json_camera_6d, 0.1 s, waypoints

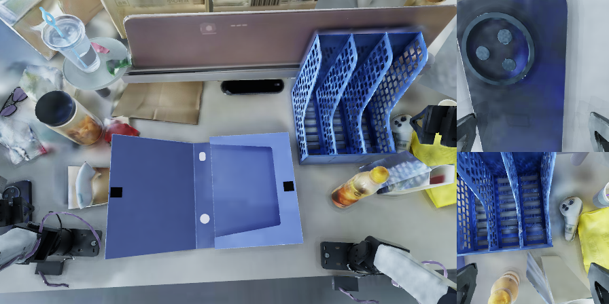R 413 -56 504, 3 -22 97, 100 6 -2, 90. L -602 168 722, -1 13 99, 98 -18 4, 90. Camera 778, 1 -27 -96
{"right": {"position": [0.413, -0.056, 0.504], "rotation": [0.052, -0.973, -0.224, 0.998, 0.057, -0.018], "gripper": 0.090}, "left": {"position": [-0.602, 0.168, 0.722], "rotation": [-0.179, -0.976, 0.123, 0.984, -0.176, 0.036], "gripper": 0.090}}

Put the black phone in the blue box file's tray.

{"right": {"position": [0.413, -0.056, 0.504], "rotation": [0.052, -0.973, -0.224, 0.998, 0.057, -0.018], "gripper": 0.090}, "left": {"position": [-0.613, 0.167, 0.735], "rotation": [-0.202, -0.975, 0.094, 0.978, -0.195, 0.077], "gripper": 0.090}}
